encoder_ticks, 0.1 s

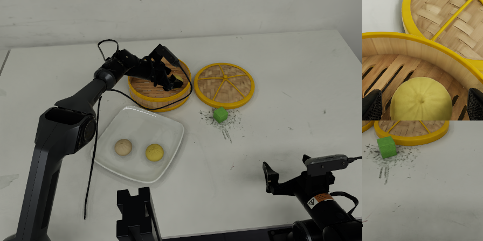R joints 2 1 1 1 26 -2, 167 -286 120, 91 8 -41, 9 -100 0, 100. L joints -23 145 -126 -47 45 66, 543 -37 71, 33 -68 -65, -89 -46 3, 67. Camera -114 4 721, 59 -6 -81, -10 -99 0
2075,2055,2057,2064,2349,2026,100,1787,3697,609,1514,2560,2794,67

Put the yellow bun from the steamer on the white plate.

2075,2055,2057,2064,2349,2026,100,1782,3720,596,1503,2539,2807,68
